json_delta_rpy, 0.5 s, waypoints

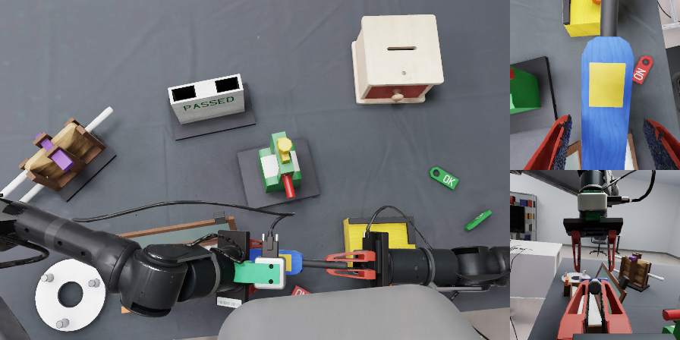R 202 -62 213, 13 98 13, 98 -14 11, 12. L 220 57 198, 2 -54 -84, -98 14 -12, 51. Camera 211 64 921, 22 -3 -98, -12 -99 0

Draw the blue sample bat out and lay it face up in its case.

{"right": {"position": {"x": 0.2, "y": -0.2, "z": -0.1}, "grip": 0.00}, "left": {"position": {"x": 0.6, "y": -10.5, "z": -15.8}, "rotation": {"roll": 0.0, "pitch": 0.3, "yaw": 0.4}}}
